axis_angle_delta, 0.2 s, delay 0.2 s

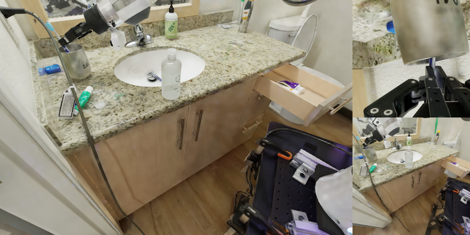R 905 -12 130, 68 57 -46, -55 81 20, 10. Camera 303 325 366, 32 -63 -71, -88 -48 3

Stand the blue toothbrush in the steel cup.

position: 0.0 -0.1 -0.1; rotation: -0.30 0.84 -0.46 0.2; gripper: 3.2
